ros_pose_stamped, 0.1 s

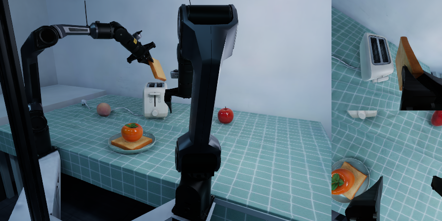R 279 -155 150, 40 15 -90, 39 -92 1, 99. L 461 106 297, 81 -15 -57, 20 -84 51, 14. Camera -426 -435 371, 85 44 -29, 46 -89 0
right_pose: {position: {x: 0.2792, y: -0.1549, z: 0.1499}, orientation: {x: -0.956, y: -0.194, z: -0.219, w: 0.037}}
right_gripper: {position: 0.0993}
left_pose: {position: {x: 0.4613, y: 0.1064, z: 0.2975}, orientation: {x: 0.860, y: 0.210, z: 0.424, w: 0.191}}
left_gripper: {position: 0.0139}

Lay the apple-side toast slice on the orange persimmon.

right_pose: {position: {x: 0.3153, y: -0.1647, z: 0.1529}, orientation: {x: -0.953, y: -0.187, z: -0.234, w: 0.044}}
right_gripper: {position: 0.0998}
left_pose: {position: {x: 0.4449, y: 0.1004, z: 0.3050}, orientation: {x: 0.846, y: 0.216, z: 0.413, w: 0.257}}
left_gripper: {position: 0.0076}
